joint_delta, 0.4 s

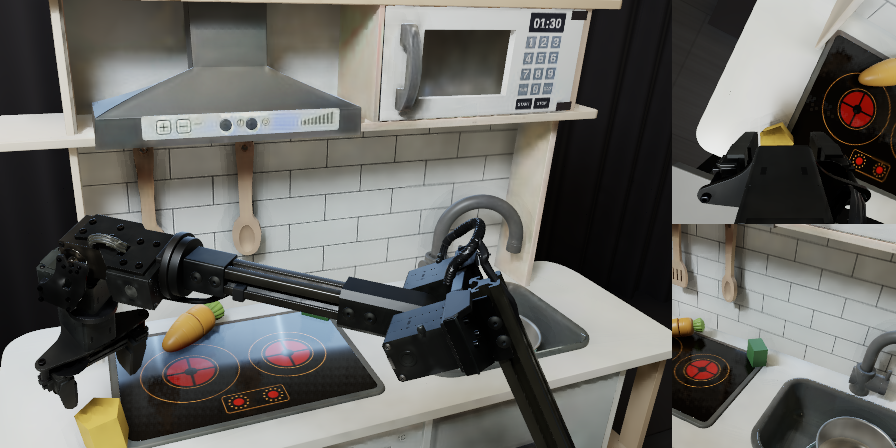R joints 49 29 -31 -15 80 28, 320 311 138, 34 2 -94, 36 -93 11, 49. Camera -185 331 480, 83 -42 -38, -44 -90 4

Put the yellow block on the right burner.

R507504509502494508501
